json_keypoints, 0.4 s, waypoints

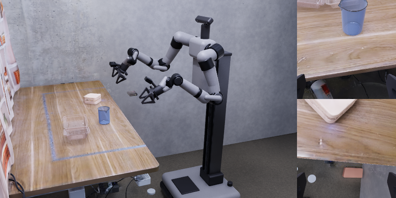R 581 -285 151, 56 -19 -81, 8 -96 28, 89. L 529 170 143, 87 -15 -47, -17 -99 0, 89. Base. Camera 1087 1844 791, -32 -88 -34, -94 34 0
{"right": {"points": [513.2, -263.0, 247.9, 576.1, -233.2, 135.9, 585.0, -337.8, 166.4]}, "left": {"points": [424.7, 187.3, 200.2, 519.9, 116.1, 143.2, 538.1, 223.6, 143.7]}, "base": [0.0, 0.0, 0.000]}

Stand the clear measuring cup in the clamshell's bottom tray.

{"right": {"points": [512.4, -263.2, 248.0, 576.2, -233.3, 136.5, 584.9, -337.9, 167.0]}, "left": {"points": [424.0, 186.8, 199.6, 520.4, 116.6, 143.3, 537.9, 224.2, 144.8]}, "base": [19.5, -4.2, 0.000]}
